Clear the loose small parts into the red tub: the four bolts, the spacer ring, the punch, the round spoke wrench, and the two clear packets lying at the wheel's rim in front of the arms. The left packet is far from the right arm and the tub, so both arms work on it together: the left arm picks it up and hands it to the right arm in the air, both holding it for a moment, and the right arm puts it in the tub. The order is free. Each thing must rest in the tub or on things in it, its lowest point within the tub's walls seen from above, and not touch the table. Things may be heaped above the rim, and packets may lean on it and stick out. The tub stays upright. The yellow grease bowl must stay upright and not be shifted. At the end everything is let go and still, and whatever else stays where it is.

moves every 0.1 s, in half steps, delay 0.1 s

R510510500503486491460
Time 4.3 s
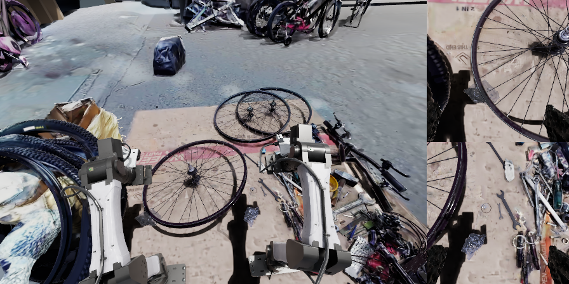C546 R563647358494588547599500512094 L426646346490587549599503513094

R521520503506472485460
R551554491504462475460
R574572479505456471467
R588588467505452467477
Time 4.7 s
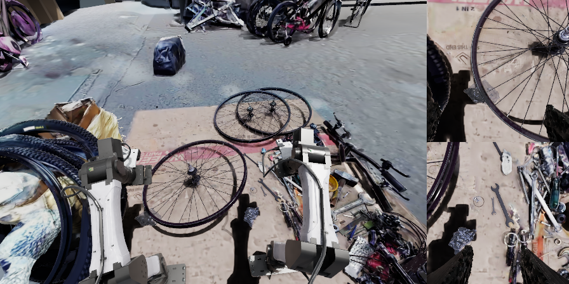C546 R569655357496591542598494521037 L426646346490587549599503513094

R594592468504448465493
R599596471502448463500
R601598475502448463500
R605598476502448461500
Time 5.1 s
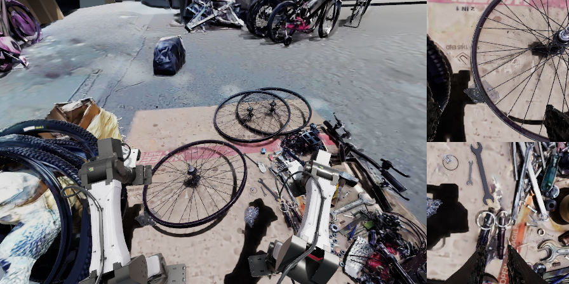C546 R585674348503594535591484538022 L426646346490587549599503513094

R610596477502448461500
R599602471499454468500
R586614467494460475500
R556616472487472496500
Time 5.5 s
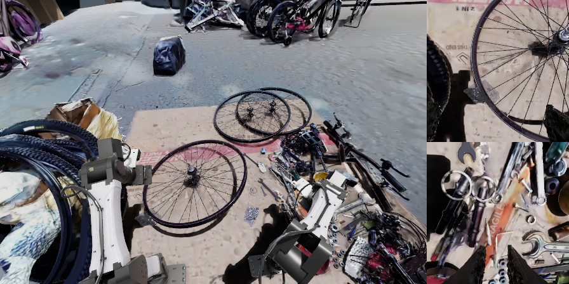C546 R601693339510595530580475554022 L426646346490587549599503513094

R535610480484482513500
R519580495487488518500
R508560497491494520500
R498528500496496513500
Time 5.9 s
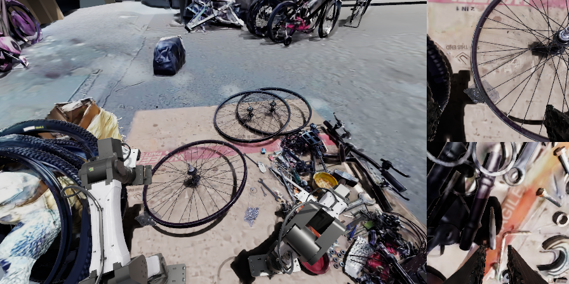C546 R607711335502598519577486562022 L426646346490587549599503513094

R497508505501498508500
R497498507505498505500
R497496507505498505500
R497496505503500506500
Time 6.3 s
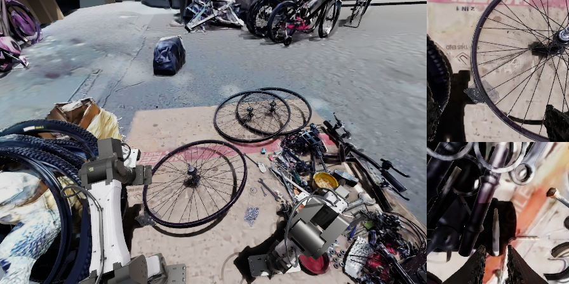C546 R607714334500599517577489563022 L426646346490587549599503513094

R495496505503500506500
R497496505
R499496504
R500496502
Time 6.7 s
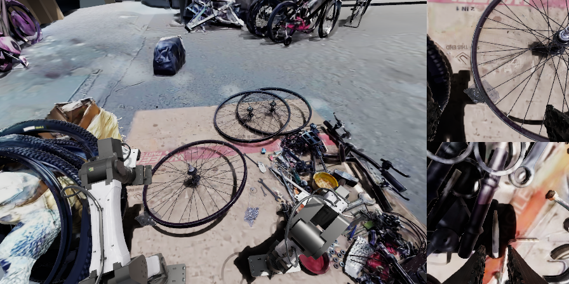C546 R607714335499598518577489563022 L426646346490587549599503513094

hold
hold
R495500497
R495500497
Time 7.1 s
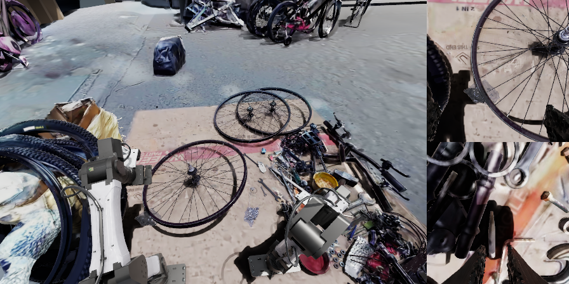C546 R608713336499598520577488563022 L426646346490587549599503513094

R495500497
R495500497
R495502497
R495502497
R498502498
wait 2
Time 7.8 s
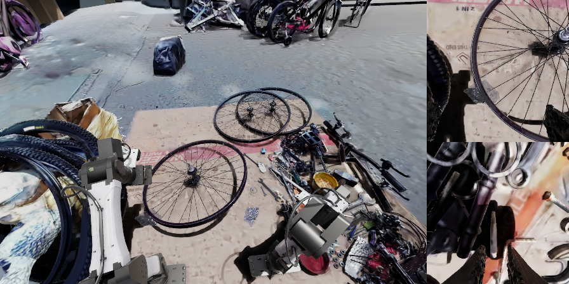C546 R607713335498598519577489563022 L426646346490587549599503513094

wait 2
R502506498500500500494
R502510498498500500494
R503516495
R505520495498498502500
R507518495
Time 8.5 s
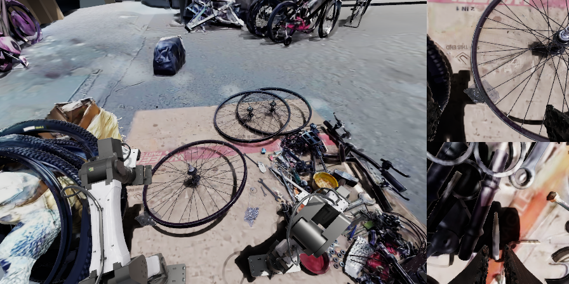C546 R607715335496598518577491563017 L426646346490587549599503513094

R508520497500498500500
R508518499500500500500
R508520499498500502500
R508522499
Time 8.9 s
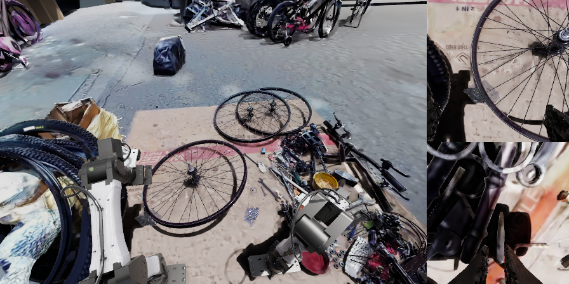C546 R607717334493599515577495564017 L426646346490587549599503513094

R510522500500500500500
R512518502500500500500
R511520502
R506522501498500502500
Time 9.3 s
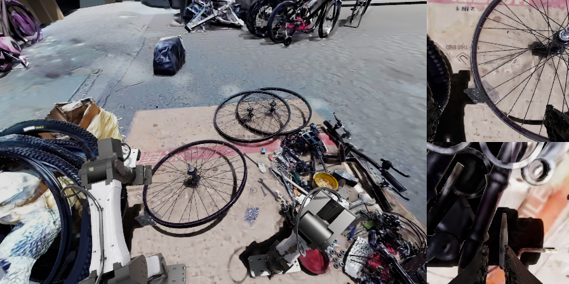C546 R607720334491599514577498563016 L426646346490587549599503513094

R500500500
R500500500
hold
hold
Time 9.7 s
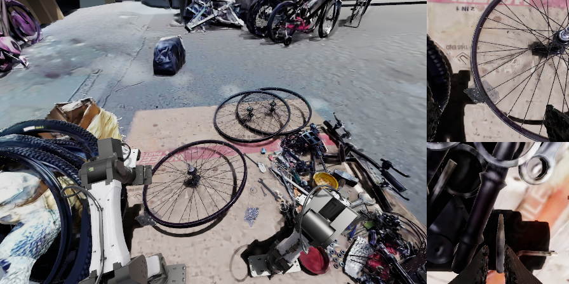C546 R608721334491599513577499563016 L426646346490587549599503513094

hold
R500506500
R502512502
R502512502
R502510502
R502506502502500498483
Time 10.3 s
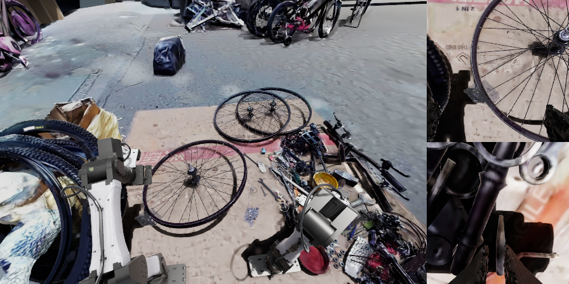C546 R608722334490599513577500563016 L426646346490587549599503513094

R502506502502500498483
R502506502
R502506502
R502506502
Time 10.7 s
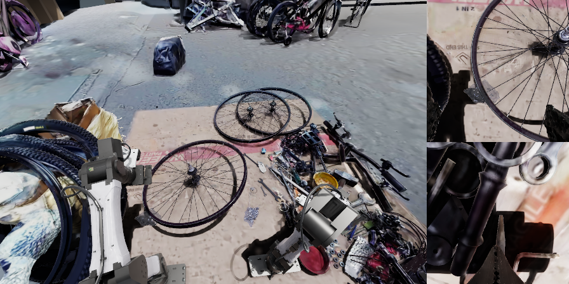C546 R608722334490599513577500563000 L426646346490587549599503513094

R500506502
R500506500
R498506498
R495504497
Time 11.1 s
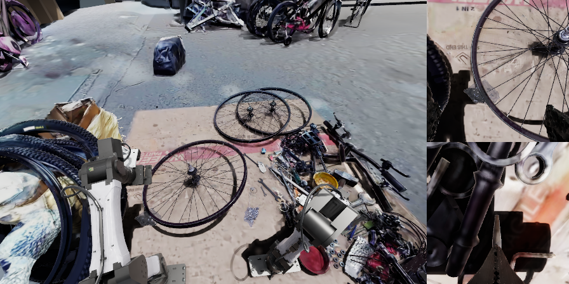C546 R608722334491599514577498563000 L426646346490587549599503513094

R495504497
R495504497
R495504497
R495504497
R495504497
R495500497
R495494497
R495494497500500500514
R495494497500500500514
R495496497500500500511
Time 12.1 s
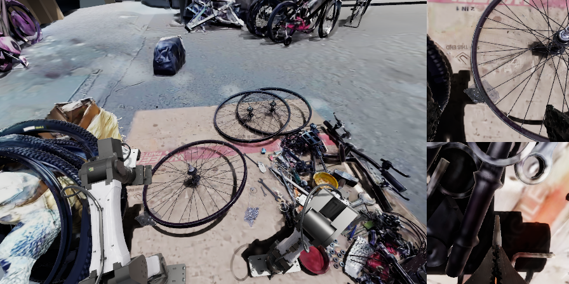C546 R608722334491599513577498563008 L426646346490587549599503513094

R500492500
R500492500
R500492500
R502498502
R505504505
R502510502
R500514502
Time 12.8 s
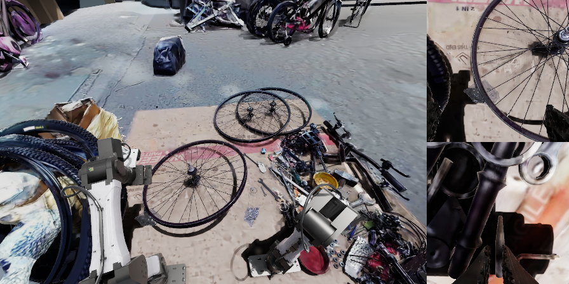C546 R608722334491599513577499563013 L426646346490587549599503513094

R500514500
R502510502
R502506502
R502506502
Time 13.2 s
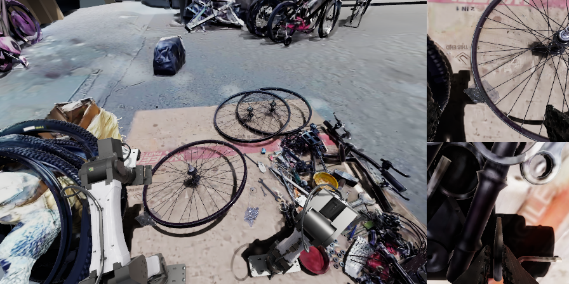C546 R608723334491599514577498563013 L426646346490587549599503513094

R500506502498500502486
R500506502498500502486
R500506502498500502493
R502506500498500502493
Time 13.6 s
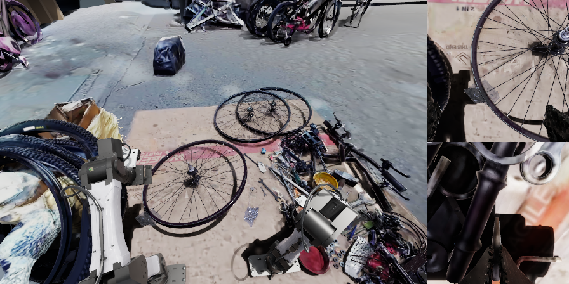C546 R608723334491599514577498563007 L426646346490587549599503513094

R502506500498500502493
R502504502
R500506502
R500504502
R500506502
R502504500
R502504500
R502504502
R500506502
R502486502505500493493
R503466504510498486493
R503422495523508470493
R504380487533518456493
R507382466532554462493
R509410446527586479493
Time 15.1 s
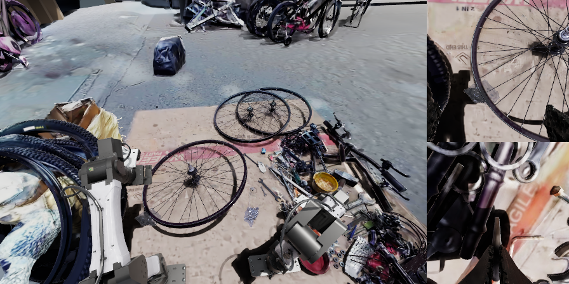C546 R607712333507597525578479559007 L426646346490587549599503513094

R498462417519612505493
R489492398513626518493
R487498389514632522493
R491496386514634520493
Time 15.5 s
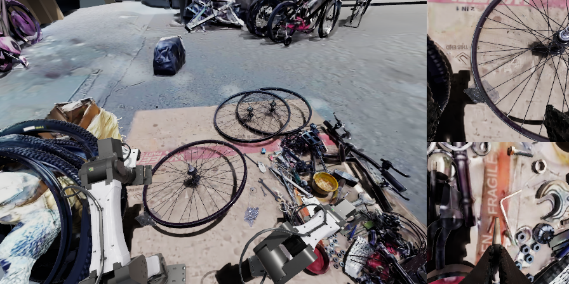C546 R608704322524593530595472512007 L426646346490587549599503513094

R494498392513626516493
R491502398513616516493
R489518411507588519493
R487532423504562522493
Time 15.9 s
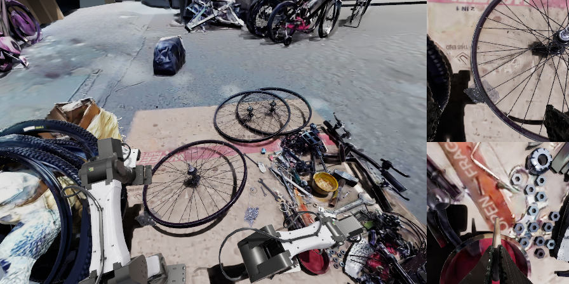C546 R607704306530593521587482454007 L426646346490587549599503513094

R477558437497536529493
R467578449496520535493
R464572466498510535493
R476550478498506525493
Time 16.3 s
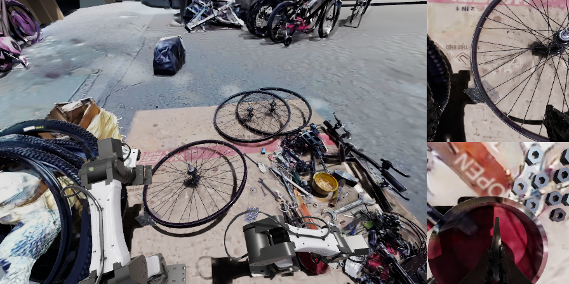C546 R603714295516598514576497435007 L426646346490587549599503513094

R498518490
R510504496
R510498498501500494493
R508498497501500494493
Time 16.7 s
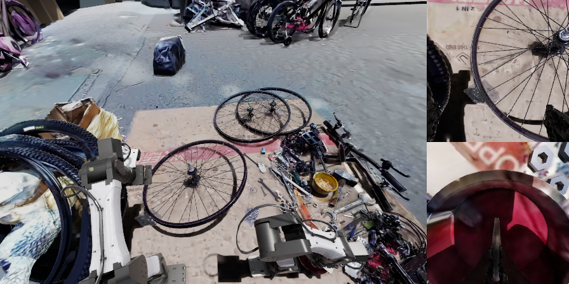C546 R600719294507599513574503433007 L426646346490587549599503513094

R508498497
R508498497
R506496499
R506496501
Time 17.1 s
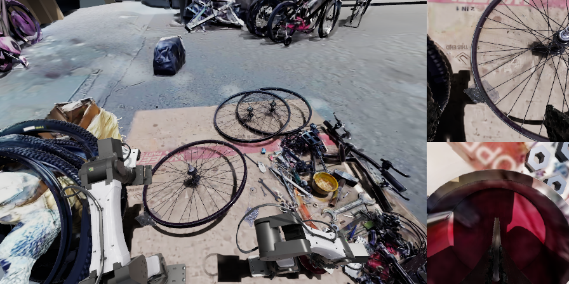C546 R600719293508599513574503433007 L426646346490587549599503513094

R504498501
hold
hold
hold
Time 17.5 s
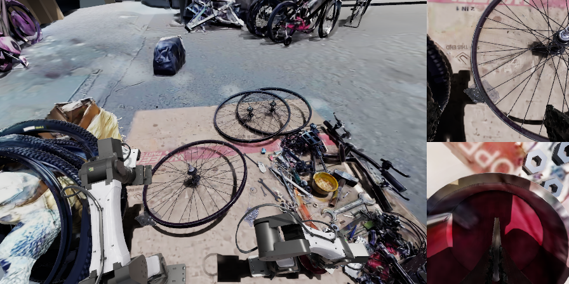C546 R601719293509599513575502433007 L426646346490587549599503513094

hold
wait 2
R500500500500500500514
R500500500500500500512
R500500500500500500509
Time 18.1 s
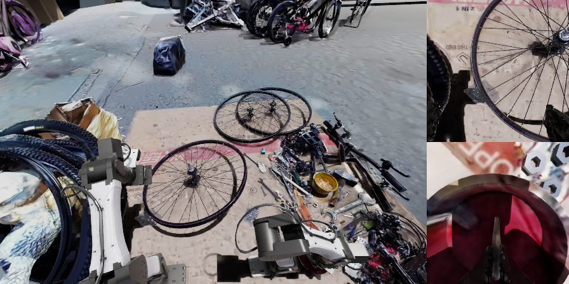C546 R601719293510599513575502433014 L426646346490587549599503513094

hold
hold
hold
R504484499497506494500
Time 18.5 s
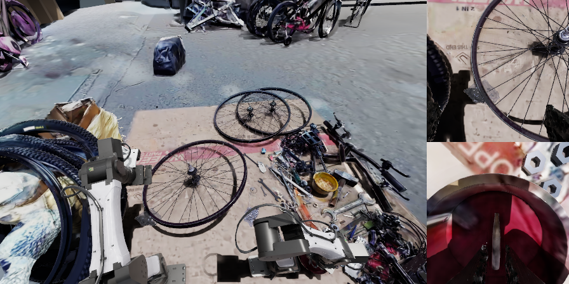C546 R601719293510599513575502433018 L426646346490587549599503513094

R508470501496512489500
R532436519499526470500
R550408534503540455500
R556416578512556465500
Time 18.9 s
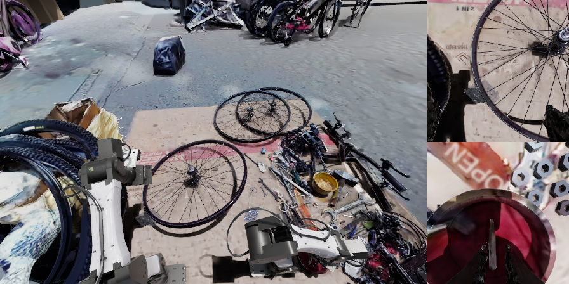C546 R604714296522597514572494431018 L426646346490587549599503513094

R559430610523572480500
R555460635530578497500
R556478641531582501500
R561480644530584499500
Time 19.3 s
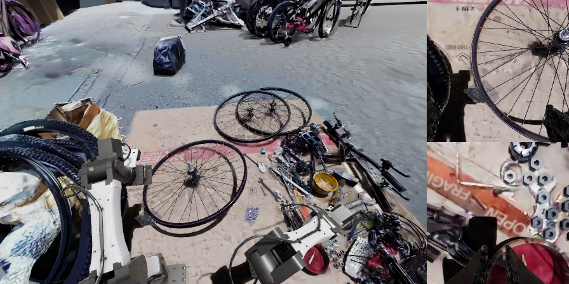C546 R607707316529594518558498418018 L426646346490587549599503513094

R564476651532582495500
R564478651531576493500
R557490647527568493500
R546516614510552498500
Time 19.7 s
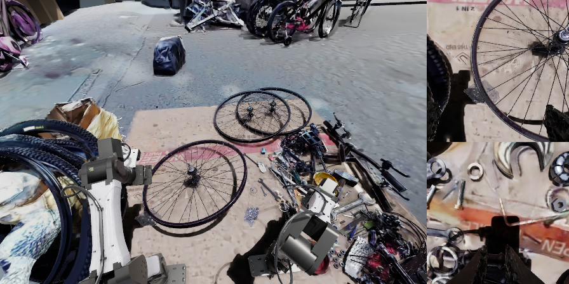C546 R611708339528594520531511406018 L426646346490587549599503513094

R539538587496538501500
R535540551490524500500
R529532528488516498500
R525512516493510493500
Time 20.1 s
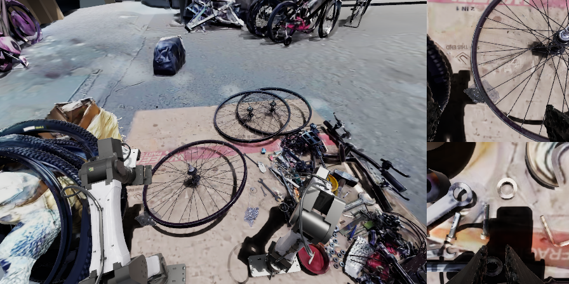C546 R613715351524596515517511402018 L426646346490587549599503513094

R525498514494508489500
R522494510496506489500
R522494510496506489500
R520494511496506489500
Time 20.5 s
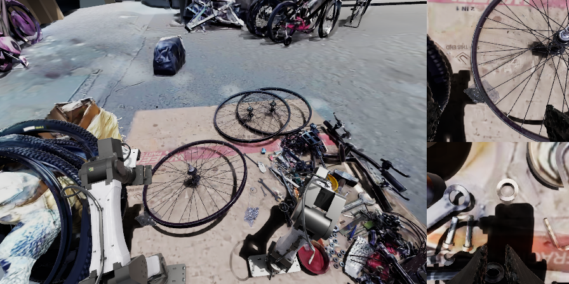C546 R613717351524596513515510402018 L426646346490587549599503513094

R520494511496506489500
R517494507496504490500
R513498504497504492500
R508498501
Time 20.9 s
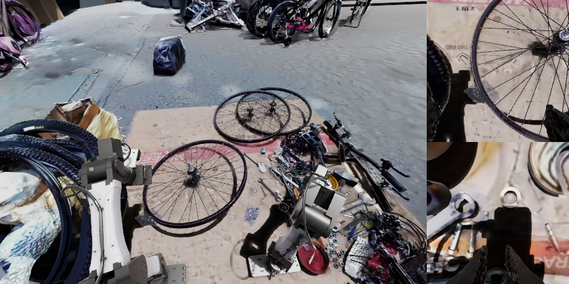C546 R615716352527596512514508401018 L426646346490587549599503513094

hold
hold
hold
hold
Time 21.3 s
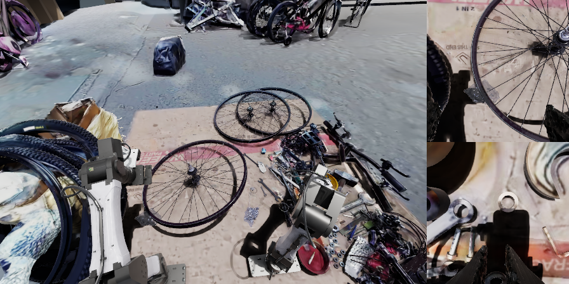C546 R616716352529595510513507401018 L426646346490587549599503513094

hold
R493502509500512498500
R489504520499526494500
R481510534499526494500
R476516539497522494500
R483526519492514499500
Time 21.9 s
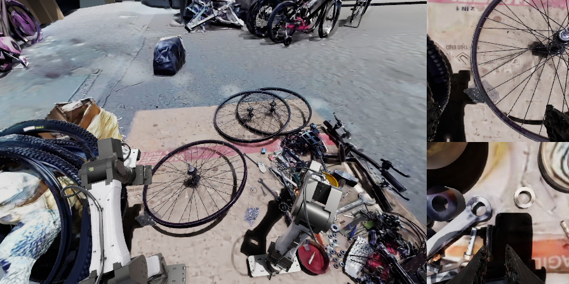C546 R614717358533594509506508400018 L426646346490587549599503513094

R490536504489508504500
R498538486485506507500
R499538482485504507500
R499522484489502504500
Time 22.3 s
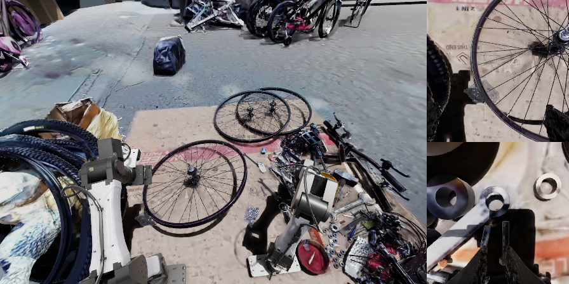C546 R613721362532595505503504400018 L426646346490587549599503513094

R497518482491502506500
R495518481491502506500
R492518479493502505500
R492518479493502505481
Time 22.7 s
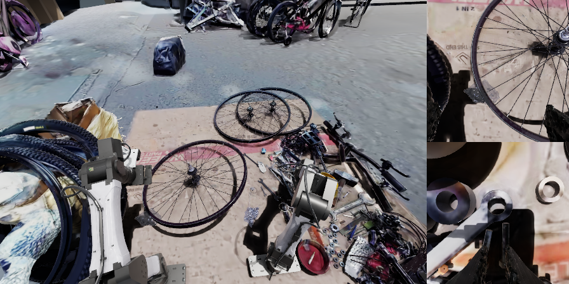C546 R613722362533594504503503400018 L426646346490587549599503513094

R492518479493502505481
R491518481493502507495
R489516484493500507500
R489516486495500507500
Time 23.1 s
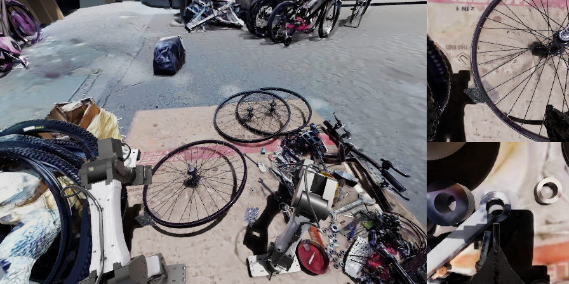C546 R613722362533594503502503400000 L426646346490587549599503513094

R489516486495500507500
R489516486495500507500
R489516486495500507500
R489516486495500507500
R489516486495500507500
R490516488495500507500
R489516486495500507500
R489516486495500507500
R490516488495500507500
R489516482495500507500
R490514475495498507500
R488514467495500507500
R487514460495500507500
R487514460495500507500
R487514462493500507500
R487500462495500505500
R488486464499500504500
